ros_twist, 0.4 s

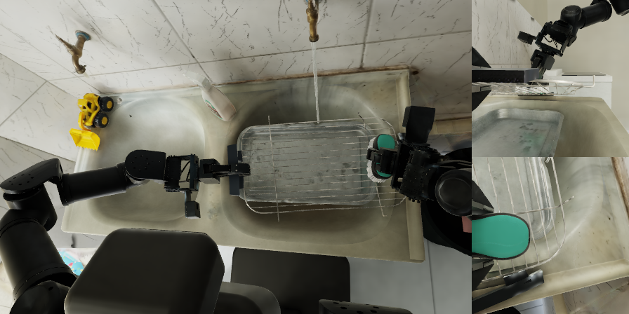R 384 -333 66, 44 15 -89, -10 -97 -21, 50. L 329 23 124, 9 -99 -11, 1 11 -99, 15. Camera 145 -196 867, 27 30 -91, 8 -95 -29

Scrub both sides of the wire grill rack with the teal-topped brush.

right_twist: {linear: {x: -0.006, y: 0.023, z: 0.013}, angular: {x: 0.37, y: -0.05, z: 0.04}}
right_gripper: {position: 0.001}
left_twist: {linear: {x: 0.000, y: 0.000, z: 0.001}, angular: {x: 0.00, y: 0.00, z: 0.00}}
left_gripper: {position: 0.000}
